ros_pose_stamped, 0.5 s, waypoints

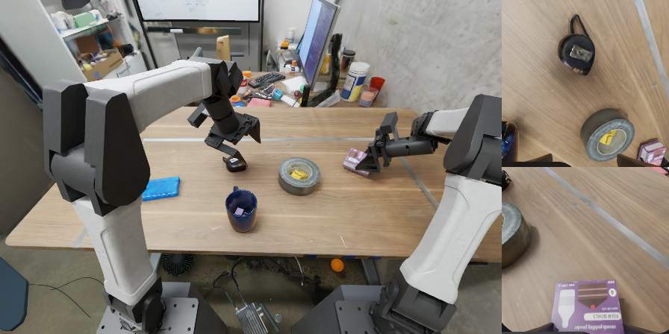R 446 -349 33, 46 67 -58, 81 -58 -4, 67. L 371 38 156, 24 -23 -94, 78 -53 33, 74. Camera -61 26 545, 69 2 -73, 2 -100 -1
right_pose: {position: {x: 0.4459, y: -0.3492, z: 0.0332}, orientation: {x: -0.795, y: -0.399, z: -0.398, w: 0.223}}
right_gripper: {position: 0.0670}
left_pose: {position: {x: 0.3708, y: 0.0377, z: 0.1565}, orientation: {x: 0.874, y: 0.455, z: 0.051, w: 0.161}}
left_gripper: {position: 0.0740}

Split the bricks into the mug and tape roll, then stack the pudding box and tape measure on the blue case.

right_pose: {position: {x: 0.4437, y: -0.3481, z: 0.0608}, orientation: {x: -0.793, y: -0.403, z: -0.400, w: 0.218}}
right_gripper: {position: 0.0260}
left_pose: {position: {x: 0.3711, y: 0.0375, z: 0.1565}, orientation: {x: 0.874, y: 0.455, z: 0.051, w: 0.161}}
